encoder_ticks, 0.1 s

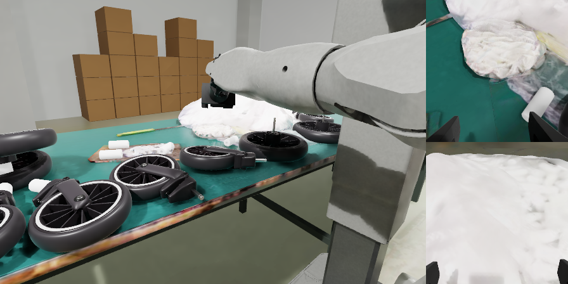R joints 30 -4 -4 127 -4 -25 1, 449 -254 217, 94 0 -33, 0 -100 1, 89. L joints -28 27 1 -120 7 27 27, 434 212 162, 70 -49 -52, -59 -80 -5, 51. Camera -177 736 294, 73 -61 -31, -64 -77 1
2395,2004,2006,3488,1998,1761,2059,89,1734,2353,2057,681,2132,2357,2352,51

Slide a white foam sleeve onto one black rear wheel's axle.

2395,2004,2006,3488,1998,1761,2059,89,1773,2423,2029,720,2131,2333,2438,52
